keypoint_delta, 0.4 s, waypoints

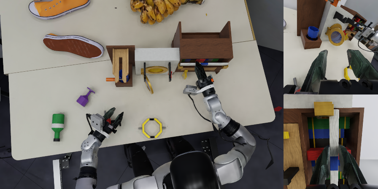R 222 939 310, -35 -2 94, 1 -100 -2, 15. L -94 976 127, 58 16 80, 77 -42 -48, 41. Camera 1106, 0 98 20, 100 0 0

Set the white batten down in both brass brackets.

R501512500498487499497518500 L500500500504498498497502502
